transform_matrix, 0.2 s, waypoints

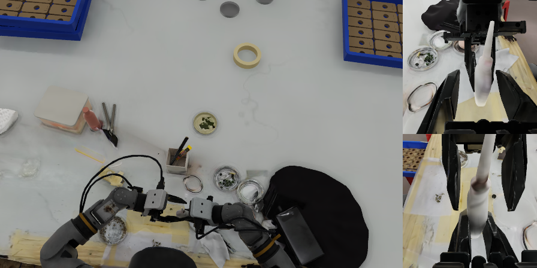R 217 7 80, 0 84 -55, 100 0 -1, 12. L 223 16 108, -1 -93 -37, -100 1 0, 41. Camera 39 -40 1030, 42 2 -91, 11 -99 2
right matrix: 0.011 1.000 -0.004 0.217 0.548 -0.002 0.836 0.007 0.836 -0.011 -0.548 0.080; gripper: 0.012
left matrix: 0.001 -1.000 -0.007 0.223 -0.369 0.007 -0.929 0.016 0.929 0.003 -0.369 0.108; gripper: 0.041

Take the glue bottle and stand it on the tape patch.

right matrix: 0.014 1.000 0.005 0.219 0.547 -0.011 0.837 0.007 0.837 -0.009 -0.547 0.079; gripper: 0.007
left matrix: 0.004 -1.000 -0.010 0.223 -0.375 0.008 -0.927 0.021 0.927 0.007 -0.375 0.110; gripper: 0.042
